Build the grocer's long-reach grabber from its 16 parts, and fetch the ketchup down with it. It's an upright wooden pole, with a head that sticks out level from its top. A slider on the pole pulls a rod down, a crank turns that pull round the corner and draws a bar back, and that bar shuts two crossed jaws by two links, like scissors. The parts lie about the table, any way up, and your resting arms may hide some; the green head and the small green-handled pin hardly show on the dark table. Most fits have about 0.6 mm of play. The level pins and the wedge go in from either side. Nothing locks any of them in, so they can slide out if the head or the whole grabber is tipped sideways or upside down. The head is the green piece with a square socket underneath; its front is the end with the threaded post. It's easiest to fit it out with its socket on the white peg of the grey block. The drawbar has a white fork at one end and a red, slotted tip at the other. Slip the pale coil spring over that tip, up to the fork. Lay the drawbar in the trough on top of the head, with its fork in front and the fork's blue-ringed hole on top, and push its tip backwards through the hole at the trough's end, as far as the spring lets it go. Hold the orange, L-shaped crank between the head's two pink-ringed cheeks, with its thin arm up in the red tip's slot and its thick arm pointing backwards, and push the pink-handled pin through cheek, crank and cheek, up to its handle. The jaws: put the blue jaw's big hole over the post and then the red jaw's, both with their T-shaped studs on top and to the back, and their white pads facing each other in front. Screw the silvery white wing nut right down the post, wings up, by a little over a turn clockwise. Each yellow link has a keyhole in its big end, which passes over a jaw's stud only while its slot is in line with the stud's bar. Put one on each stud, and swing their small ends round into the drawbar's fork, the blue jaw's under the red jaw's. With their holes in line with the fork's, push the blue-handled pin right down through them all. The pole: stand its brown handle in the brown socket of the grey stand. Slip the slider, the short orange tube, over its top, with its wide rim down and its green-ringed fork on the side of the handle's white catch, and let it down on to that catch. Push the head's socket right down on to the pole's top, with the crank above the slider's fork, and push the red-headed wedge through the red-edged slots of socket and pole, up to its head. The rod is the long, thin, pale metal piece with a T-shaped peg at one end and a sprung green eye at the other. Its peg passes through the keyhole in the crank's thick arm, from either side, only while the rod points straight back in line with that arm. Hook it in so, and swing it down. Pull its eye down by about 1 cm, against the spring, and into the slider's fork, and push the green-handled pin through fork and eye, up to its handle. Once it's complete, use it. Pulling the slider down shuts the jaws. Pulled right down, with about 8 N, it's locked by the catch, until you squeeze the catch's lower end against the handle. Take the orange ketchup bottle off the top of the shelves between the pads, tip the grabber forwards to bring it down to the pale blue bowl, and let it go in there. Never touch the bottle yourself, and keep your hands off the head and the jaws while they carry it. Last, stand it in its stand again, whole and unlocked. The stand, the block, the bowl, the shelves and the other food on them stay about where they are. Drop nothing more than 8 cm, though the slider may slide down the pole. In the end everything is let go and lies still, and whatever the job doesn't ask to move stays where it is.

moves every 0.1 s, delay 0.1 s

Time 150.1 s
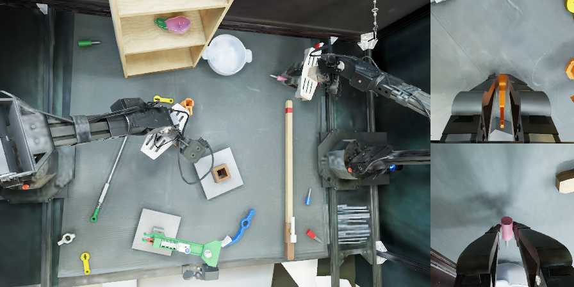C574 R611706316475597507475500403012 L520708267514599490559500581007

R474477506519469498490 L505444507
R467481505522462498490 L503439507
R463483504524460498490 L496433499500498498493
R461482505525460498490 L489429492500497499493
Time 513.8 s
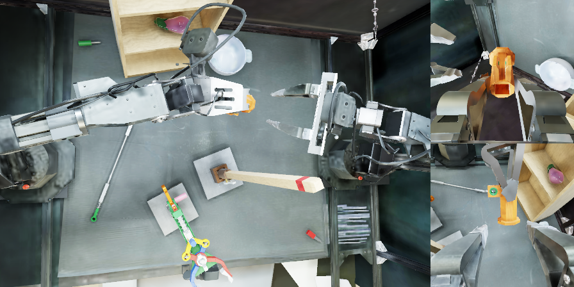C574 R564632276420556521515484598046 L551640283577559523437576516026

R494508502 L503493495
R494508503 L503493495501502498490
R493507502 L502492496502502498490
R494508502 L502492496502502498490
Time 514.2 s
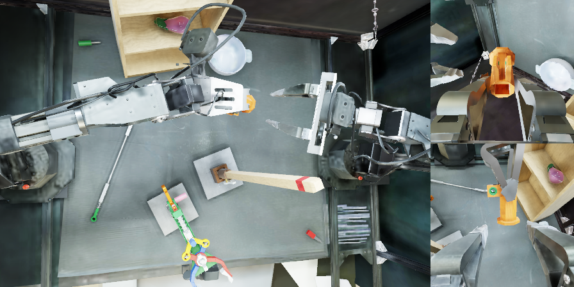C574 R564632277420556522515484598046 L551640283577559523437576516026

R494507503 L502493496
R494508502 L502493496
R494507502 L503493496
R493507502 L502493496
R494507503 L502494497
R494507502 L502495498
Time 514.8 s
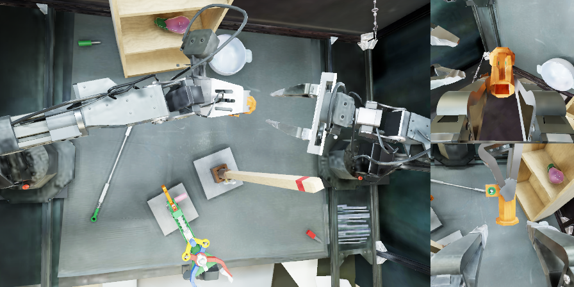C574 R564632277420556522515484598046 L551639282578559523437576518026

R493507502 L502495498
R494508502 L502495498
R493507502 L502495499
R493507502 L502495499
R494507502 L502495498
R494507502 L502495499
R494507502 L502495499
R494507502 L502495499
R493507502 L502495498
R493507502 L502496499
R494507502 L502496498
R494508502 L502495499
R494507502 L501496499
R493507502 L502495498
R494507503 L501496499
R494507502 L502495499
R493507502 L501496499
R492512503498501498500 L502496499
R490517504497501497500 L502496498
R491515503497501497500 L502496499
R492511502 L502496499
